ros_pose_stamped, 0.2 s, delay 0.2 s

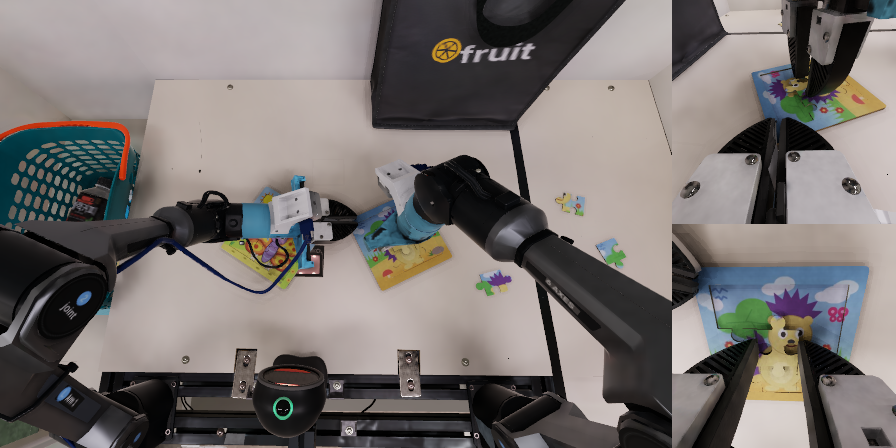R 283 -140 19, 2 5 -100, 43 -90 -4, 37. L 311 -46 20, 12 -91 -39, -99 -12 -2, 4. Camera 143 -26 585, 28 1 -96, 1 -100 -1
right_pose: {position: {x: 0.2830, y: -0.1399, z: 0.0191}, orientation: {x: -0.975, y: -0.221, z: -0.016, w: 0.022}}
right_gripper: {position: 0.0372}
left_pose: {position: {x: 0.3107, y: -0.0456, z: 0.0199}, orientation: {x: 0.621, y: -0.558, z: 0.418, w: 0.358}}
left_gripper: {position: 0.0038}

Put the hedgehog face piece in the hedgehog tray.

right_pose: {position: {x: 0.2831, y: -0.1396, z: 0.0191}, orientation: {x: -0.975, y: -0.221, z: -0.015, w: 0.022}}
right_gripper: {position: 0.0522}
left_pose: {position: {x: 0.3061, y: -0.0338, z: -0.0072}, orientation: {x: 0.646, y: -0.565, z: 0.386, w: 0.338}}
left_gripper: {position: 0.0034}
